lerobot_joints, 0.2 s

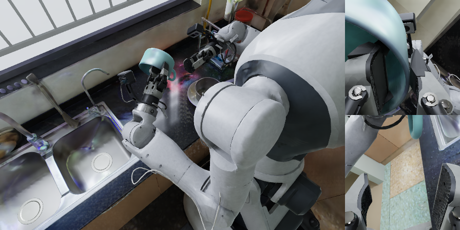R joints -67 -64 65 -103 4 -24 67, 333 31 276, -7 99 -12, 72 -3 -69, 56. L joints 99 -86 -105 -111 -14 -46 -64, 341 153 347, 46 -80 38, -75 -13 64, 14. Camera -65 440 813, 42 -34 -84, -63 -78 0
{"right_j1.pos": -66.8, "right_j2.pos": -64.3, "right_j3.pos": 64.8, "right_j4.pos": -102.9, "right_j5.pos": 4.0, "right_j6.pos": -24.3, "right_j7.pos": 66.5, "right_grip.pos": 46, "left_j1.pos": 99.4, "left_j2.pos": -85.5, "left_j3.pos": -105.4, "left_j4.pos": -111.4, "left_j5.pos": -13.8, "left_j6.pos": -46.2, "left_j7.pos": -64.1, "left_grip.pos": 12}

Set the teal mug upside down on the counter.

{"right_j1.pos": -66.4, "right_j2.pos": -64.7, "right_j3.pos": 64.5, "right_j4.pos": -102.9, "right_j5.pos": 3.8, "right_j6.pos": -24.1, "right_j7.pos": 66.4, "right_grip.pos": 45, "left_j1.pos": 99.4, "left_j2.pos": -86.5, "left_j3.pos": -105.6, "left_j4.pos": -111.8, "left_j5.pos": -14.9, "left_j6.pos": -46.0, "left_j7.pos": -65.2, "left_grip.pos": 0}
